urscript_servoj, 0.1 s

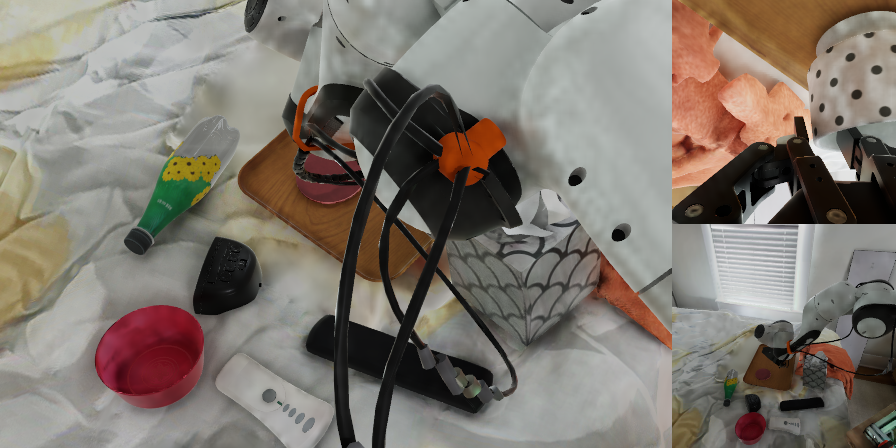R joints 44 68 -14 -69 -34 118 130, 654 260 56, 26 -65 -71, 95 32 5, 28. Camera -122 205 862, 57 23 -79, 13 -97 -18
servoj([0.7685, 1.1882, -0.2447, -1.2079, -0.5995, 2.0535, 2.2763])
rq_move(173)

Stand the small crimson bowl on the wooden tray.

servoj([0.7761, 1.1716, -0.2384, -1.2193, -0.5948, 2.0432, 2.2743])
rq_move(127)
